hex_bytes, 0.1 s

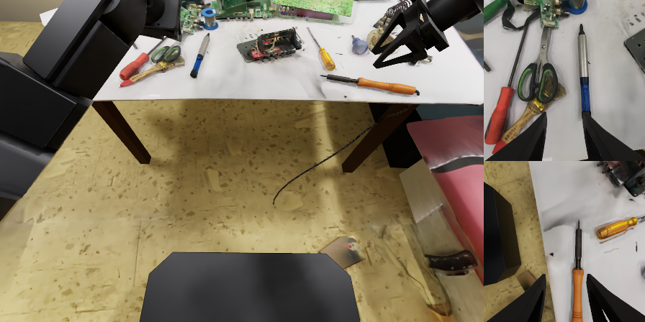R 280 271 403, -51 85 12, 21 -1 98, 42. L -156 268 471, 7 85 53, 99 1 -15, 38. Base. Camera 365, 0 87 50, 100 0 0

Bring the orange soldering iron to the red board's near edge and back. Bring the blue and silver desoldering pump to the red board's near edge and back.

7F983582F7E087B7F394481E89C8697CC82B7B39FF8017FE7F9
